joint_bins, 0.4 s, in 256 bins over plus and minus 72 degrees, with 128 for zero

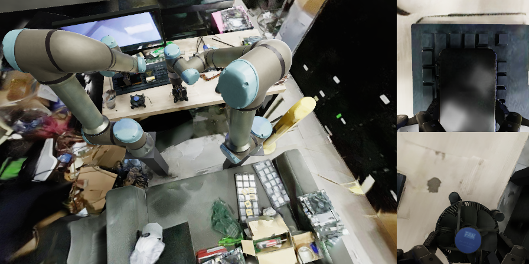R joints 127 -79 118 -129 -90 -84, 306 91 88, 0 0 -100, -85 -53 0, 83. L joints 87 -79 129 -144 -89 74, 453 423 32, 7 1 -100, 97 24 7, 76. Camera -347 -6 991, 40 -2 -92, -3 -100 1

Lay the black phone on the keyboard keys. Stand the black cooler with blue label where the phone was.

128 132 130 122 128 128 123 128 128 128 129 128 128 255
